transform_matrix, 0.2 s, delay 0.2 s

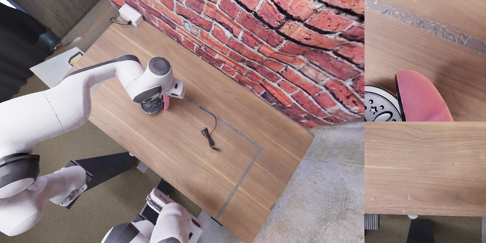R 324 -249 300, -1 -3 -100, 2 -100 3, 53. L 673 83 172, -2 6 -100, 38 -92 -7, 48. Camera 524 -136 899, 11 8 -99, 58 -81 0
right matrix: 1.000 0.017 -0.013 0.324 0.016 -0.999 -0.029 -0.249 -0.014 0.029 -0.999 0.300; gripper: 0.053
left matrix: 0.925 0.380 -0.023 0.673 0.380 -0.923 0.063 0.083 0.003 -0.067 -0.998 0.172; gripper: 0.048

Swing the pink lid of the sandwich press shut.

right matrix: 0.994 0.108 -0.013 0.346 0.107 -0.994 -0.030 -0.253 -0.016 0.028 -0.999 0.289; gripper: 0.060
left matrix: 0.984 0.174 0.048 0.626 0.176 -0.983 -0.056 0.113 0.038 0.063 -0.997 0.173; gripper: 0.059
